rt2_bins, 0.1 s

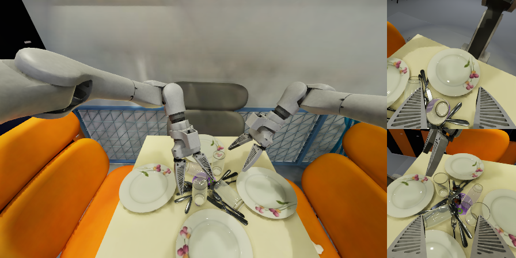R 538 -160 195, -15 56 -82, 96 26 0, 119. L 403 13 195, -50 -29 -82, -50 86 0, 119. Base. Camera 54 19 692, 81 2 -58, 2 -100 0

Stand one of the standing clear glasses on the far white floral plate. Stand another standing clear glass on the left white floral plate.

0 128 128 128 128 128 128 2 128 128 128 128 128 128 2 132 128 128
